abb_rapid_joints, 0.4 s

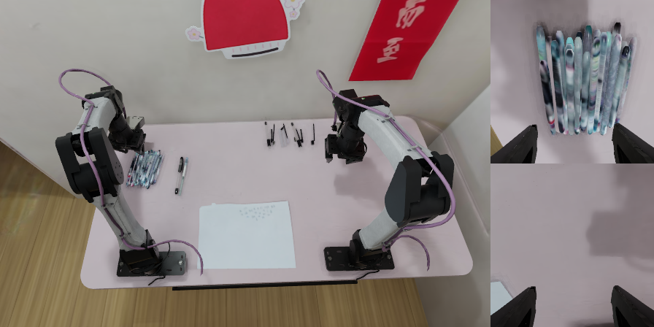R joints 9 93 75 -73 0 16, 278 -269 145, -2 0 -100, -14 -99 1, 54. L joints 14 114 91 -67 0 22, 361 401 98, -2 0 -100, -14 -99 1, 53. Camera -160 25 934, 48 0 -88, -2 -100 -1
T_ROB_R: MoveAbsJ [8.6,93.1,75.4,-73.5,-0.1,16.4], vmax, fine, tool0;
T_ROB_R: g_MoveTo 53.8;
T_ROB_L: MoveAbsJ [14.1,114.4,90.6,-67.5,-0.2,21.9], vmax, fine, tool0;
T_ROB_L: g_MoveTo 53.1;

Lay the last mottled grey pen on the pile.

T_ROB_R: g_MoveTo 53.9;
T_ROB_L: MoveAbsJ [12.5,112.1,95.4,-74.7,0.0,19.6], vmax, fine, tool0;
T_ROB_L: g_MoveTo 53.3;
